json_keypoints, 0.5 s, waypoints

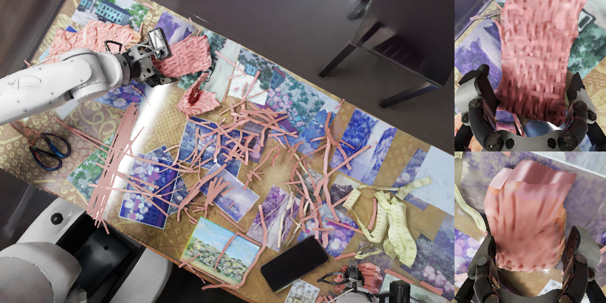R 448 -661 10, 26 -25 -93, -81 -58 -7, 91. L 628 96 20, 66 -28 -70, -52 -84 -15, 95. Camera 493 -207 879, 4 3 -100, 59 -81 0
{"right": {"points": [416.5, -630.9, 121.9, 492.9, -629.2, 14.0, 402.8, -693.4, 6.2]}, "left": {"points": [549.0, 130.0, 103.6, 598.6, 47.8, 11.5, 658.0, 144.5, 28.8]}}

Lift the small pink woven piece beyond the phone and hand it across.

{"right": {"points": [380.2, -647.7, 127.5, 479.2, -630.5, 42.9, 397.7, -687.6, 3.6]}, "left": {"points": [540.0, 96.6, 103.4, 609.4, 30.9, 11.0, 640.6, 139.8, 27.9]}}
